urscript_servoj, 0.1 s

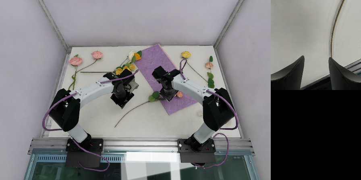R joints 35 95 69 -60 21 78, 259 -159 89, 25 -26 -93, 70 72 -1, 21. L joints -41 94 67 -54 2 2, 216 116 91, 10 -12 -99, -68 -73 2, 43. Camera -172 7 950, 49 2 -87, 1 -100 -2
servoj([0.6089, 1.6613, 1.2015, -1.0543, 0.3587, 1.3675]) # right
rq_move(192) # right
servoj([-0.7100, 1.6450, 1.1747, -0.9453, 0.0310, 0.0383]) # left
rq_move(130) # left

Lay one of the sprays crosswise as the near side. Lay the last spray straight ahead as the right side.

servoj([0.4982, 1.5637, 1.0954, -0.9376, 0.3931, 1.1454]) # right
rq_move(189) # right
servoj([-0.7912, 1.6785, 1.2436, -0.9755, 0.0004, -0.0253]) # left
rq_move(112) # left
